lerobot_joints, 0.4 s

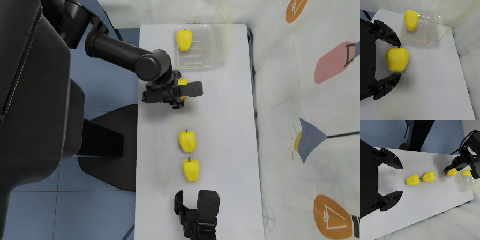R joints -65 -73 98 -121 -33 32 34, 295 -211 157, -4 43 -90, 99 -11 -10, 79. L joints 14 13 -20 -111 56 61 77, 254 196 40, 27 37 -89, 11 -93 -35, 95. Camera 256 -98 889, 0 19 -98, 100 -1 -1
{"right_j1.pos": -65.1, "right_j2.pos": -73.5, "right_j3.pos": 98.5, "right_j4.pos": -121.0, "right_j5.pos": -33.3, "right_j6.pos": 32.5, "right_j7.pos": 34.3, "right_grip.pos": 75, "left_j1.pos": 14.1, "left_j2.pos": 12.7, "left_j3.pos": -20.3, "left_j4.pos": -111.2, "left_j5.pos": 55.8, "left_j6.pos": 60.8, "left_j7.pos": 76.7, "left_grip.pos": 90}

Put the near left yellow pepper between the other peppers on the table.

{"right_j1.pos": -65.1, "right_j2.pos": -73.5, "right_j3.pos": 98.5, "right_j4.pos": -121.0, "right_j5.pos": -33.3, "right_j6.pos": 32.5, "right_j7.pos": 34.3, "right_grip.pos": 75, "left_j1.pos": 15.0, "left_j2.pos": 11.4, "left_j3.pos": -17.4, "left_j4.pos": -116.7, "left_j5.pos": 60.7, "left_j6.pos": 66.2, "left_j7.pos": 82.6, "left_grip.pos": 91}
